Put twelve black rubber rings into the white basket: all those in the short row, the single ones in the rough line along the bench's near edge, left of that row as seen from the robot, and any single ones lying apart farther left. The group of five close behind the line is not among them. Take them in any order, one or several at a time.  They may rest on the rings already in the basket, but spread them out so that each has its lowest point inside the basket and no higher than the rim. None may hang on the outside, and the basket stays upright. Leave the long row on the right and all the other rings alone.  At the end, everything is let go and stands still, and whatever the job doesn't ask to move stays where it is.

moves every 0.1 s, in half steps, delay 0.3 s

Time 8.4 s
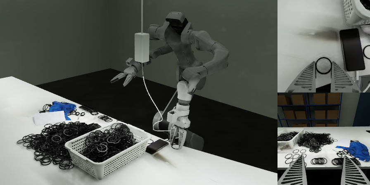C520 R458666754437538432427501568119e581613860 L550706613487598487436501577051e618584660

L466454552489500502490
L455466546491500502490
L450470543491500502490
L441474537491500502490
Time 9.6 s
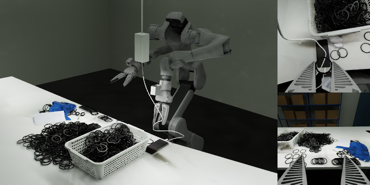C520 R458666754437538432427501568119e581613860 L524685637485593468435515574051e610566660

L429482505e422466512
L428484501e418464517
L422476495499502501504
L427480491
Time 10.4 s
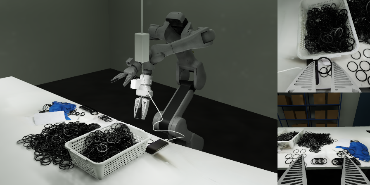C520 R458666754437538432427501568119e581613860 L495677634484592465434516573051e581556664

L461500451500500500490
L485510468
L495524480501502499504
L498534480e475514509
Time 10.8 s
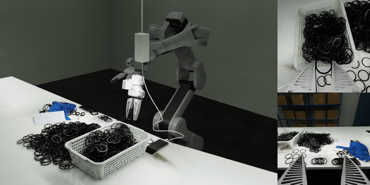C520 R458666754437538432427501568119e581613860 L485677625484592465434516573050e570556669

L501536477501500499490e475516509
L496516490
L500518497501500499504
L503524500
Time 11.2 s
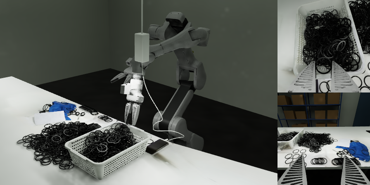C520 R458666754437538432427501568119e581613860 L484681620484592465434516574050e565559670

L503526500501500499490
L503524500
L503518500500500500504
L501514501
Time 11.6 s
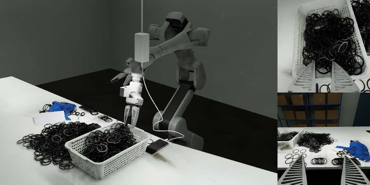C520 R458666754437538432427501568119e581613860 L484685619484593466434516574050e563561671

L503514503500500500490
L503516500
L503518503501500499504
L501514501
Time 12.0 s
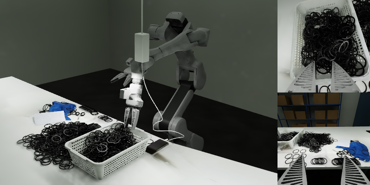C520 R458666754437538432427501568119e581613860 L484687619484592465434516574050e563562671

L503508503501500499490
L504506504
L504504504500500500504
L503504503
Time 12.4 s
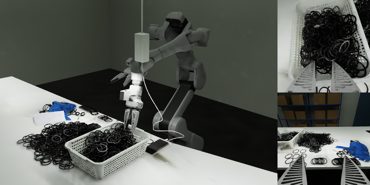C520 R458666754437538432427501568119e581613860 L484689618484592465434516573050e562563671

L503504500500500500490
hold
L501502501500500500504
hold
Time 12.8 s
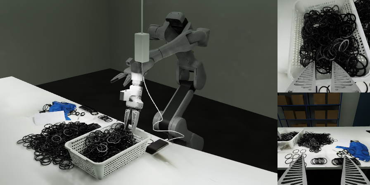C520 R458666754437538432427501568119e581613860 L484689619484592465434516574050e562563671

L500502500500500500490
hold
L500500500500500500504
hold
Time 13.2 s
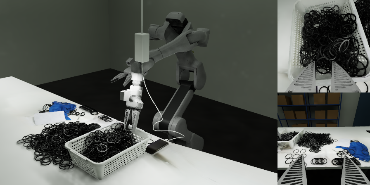C520 R458666754437538432427501568119e581613860 L484689619484592465434516574050e562563671

hold
L500486500500500500514
L501472501500500500509
L509458527501500501505
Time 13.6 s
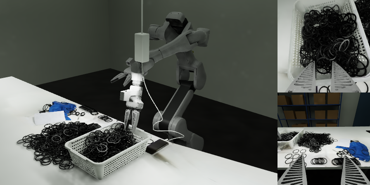C520 R458666754437538432427501568119e581613860 L484689619484592465434516574050e563563671

L514452555
L515464565501500501504
L517478563
L521500565
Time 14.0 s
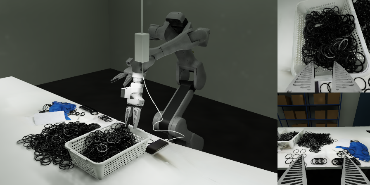C520 R458666754437538432427501568119e581613860 L487683624484592465435517574059e567559670

L524514562e514478501
L520522546513492499500e498484507
L506510530524486500500
L503508516528482499500
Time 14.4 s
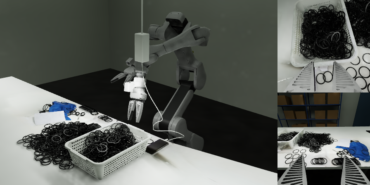C520 R458666754437538432427501568119e581613860 L492684636485593465434517574062e572555668

L506512516533480497500
L513528520526486498500
L520544522516492499500
L527558524510496499500
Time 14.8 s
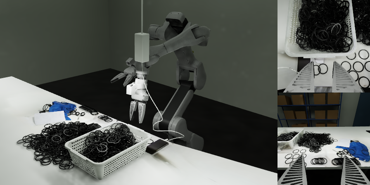C520 R458666754437538432427501568119e581613860 L493685640489598482426504567062e571556668

L527564518
L525566510
L522560507
L517540507e512528489
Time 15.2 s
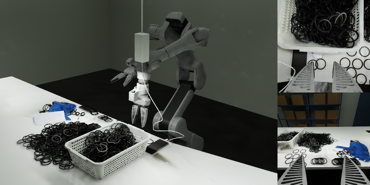C520 R458666754437538432427501568119e581613860 L498695642489599488423500564062e571561667

L511534506e510528491
L511536506
L511534506
L505526506
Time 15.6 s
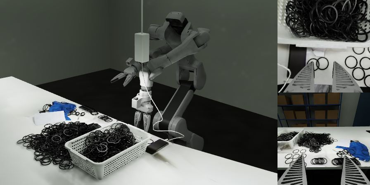C520 R458666754437538432427501568119e581613860 L501704643489599488423500564062e572566665

L506522503
L503518503
L501514501
L500512500
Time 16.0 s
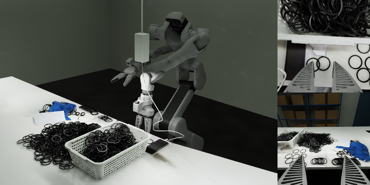C520 R458666754437538432427501568119e581613860 L502710644490599488423500564062e573569664

L499510501
L500512503
L500512503
L499508501
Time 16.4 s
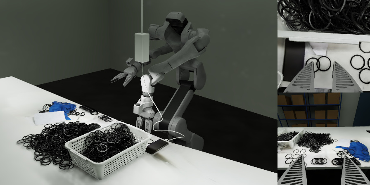C520 R458666754437538432427501568119e581613860 L503712644490599488423499564062e572571664

hold
hold
hold
hold
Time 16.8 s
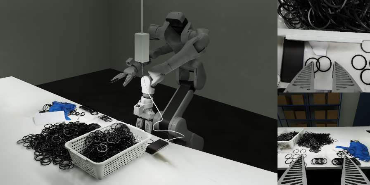C520 R458666754437538432427501568119e581613860 L503714644490599488423499564062e572572664

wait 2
L500504500503492497500
L501508501504486496500
L501510507507486496500
L500512506507488496500
L501510504503492497500
L501510507
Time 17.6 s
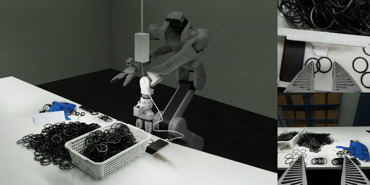C520 R458666754437538432427501568119e581613860 L503715643492599490419500558062e570573665

L500508508503500500496
L498506507e506514497
L500504506e507514496
L510508502
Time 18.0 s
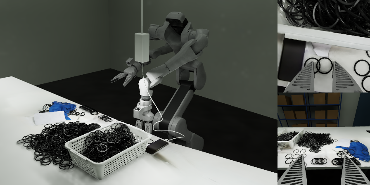C520 R458666754437538432427501568119e581613860 L503717643493599491417500556060e569576665

L507506502
L503504500
hold
hold
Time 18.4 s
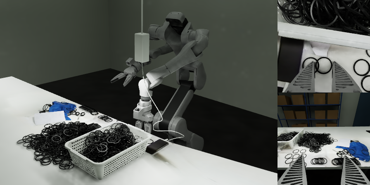C520 R458666754437538432427501568119e581613860 L503718644493599491417499556058e569577665

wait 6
L503500500
L503498500
hold
hold
hold
hold
L503500500500500500486
L503500500500500500486
L497498503500500500493
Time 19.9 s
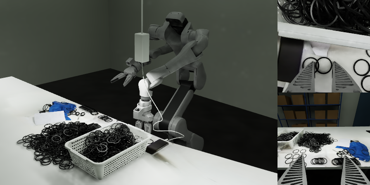C520 R458666754437538432427501568119e581613860 L503718644493599491417499556058e569577665

L497498503500500500494
L497500503500500500494
L500500503500500500504
hold
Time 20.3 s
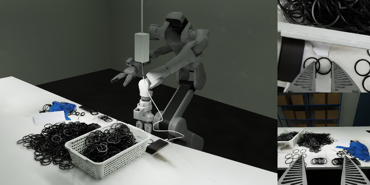C520 R458666754437538432427501568119e581613860 L503718643494599491417500556050e569577665

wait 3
L495498507
L492498512
L483498520
L476498530
L474500531
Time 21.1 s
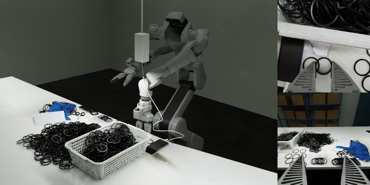C520 R458666754437538432427501568119e581613860 L503718644494599490417501556050e569577665

L477502531
L480498529
L480494526
L483484520
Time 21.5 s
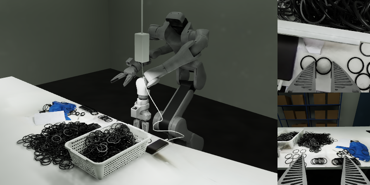C520 R458666754437538432427501568119e581613860 L498718649494599491417500556050e567577666

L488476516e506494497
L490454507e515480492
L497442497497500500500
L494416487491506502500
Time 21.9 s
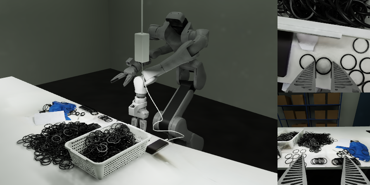C520 R458666754437538432427501568119e581613860 L495715654494599491417500556049e566576667

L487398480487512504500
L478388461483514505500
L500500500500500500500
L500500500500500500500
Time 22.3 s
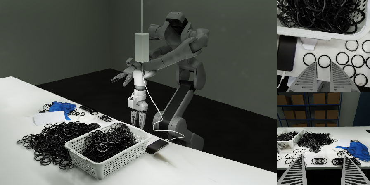C520 R458666754437538432427501568119e581613860 L494701653493599487420502560042e569570666

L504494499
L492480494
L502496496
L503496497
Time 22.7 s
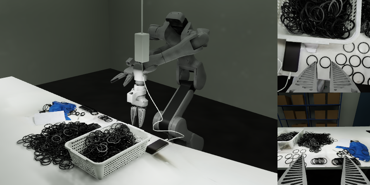C520 R458666754437538432427501568119e581613860 L493696652492598485421503561042e570566666

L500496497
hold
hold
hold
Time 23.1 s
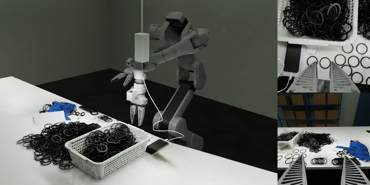C520 R458666754437538432427501568119e581613860 L493696652492598485421503562042e570565666

L500510500501510499521
L501520504503518497521
L504532510504528496511
L505540512506534495500
L508540512506536492500e461514519
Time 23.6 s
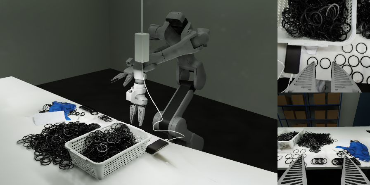C520 R458666754437538432427501568119e581613860 L493696651491599486425503566061e569566666

L508540512506536492500e459516521
L501534510507538493500
L504536513507536493500
L505536514506532492500
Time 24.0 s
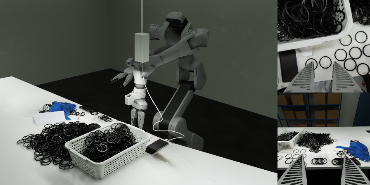C520 R458666754437538432427501568119e581613860 L494703653492599491444503583062e564569669

L503532516506526495500
L501526513504520496500
L502520509503514497500
L501516507501508499500
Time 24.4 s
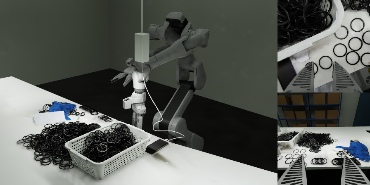C520 R458666754437538432427501568119e581613860 L495709654495600497465501594062e557572673

L504516504
L504516504501504499500
L503516503
L503514503
